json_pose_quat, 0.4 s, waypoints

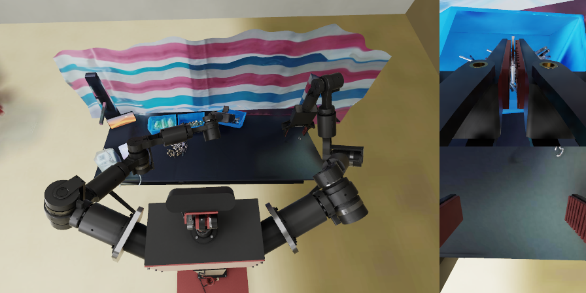R 439 -434 143, -1 0 -100, 1 -100 0, 86. L 620 -143 48, 53 -34 -78, -33 -93 18, 4. Camera -195 -32 1288, 45 -3 -89, -4 -100 1
{"right": {"position": [0.439, -0.434, 0.143], "rotation": [0.002, 1.000, 0.003, -0.007], "gripper": 0.086}, "left": {"position": [0.620, -0.143, 0.048], "rotation": [0.138, 0.934, -0.131, 0.301], "gripper": 0.004}}

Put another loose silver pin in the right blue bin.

{"right": {"rotation": [0.002, 1.000, 0.004, -0.007]}, "left": {"position": [0.622, -0.141, 0.043], "rotation": [0.141, 0.930, -0.139, 0.309], "gripper": 0.000}}
